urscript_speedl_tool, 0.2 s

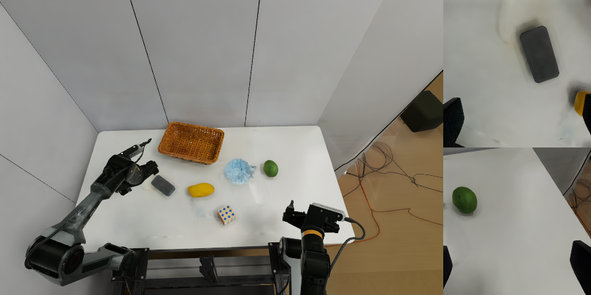R 284 769 255, 25 53 81, 97 -6 -25, 100. L -309 814 380, -7 96 26, 81 -10 58, 100. Camera 1020, 0 84 54, 100 1 0

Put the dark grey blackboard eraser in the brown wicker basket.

speedl(in_tool([0.000, 0.000, 0.000, 0.00, 0.00, 0.00]), a=5) # right
rq_move(0) # right
speedl(in_tool([-0.033, 0.128, 0.237, 0.60, -0.28, -0.47]), a=5) # left
rq_move(0) # left
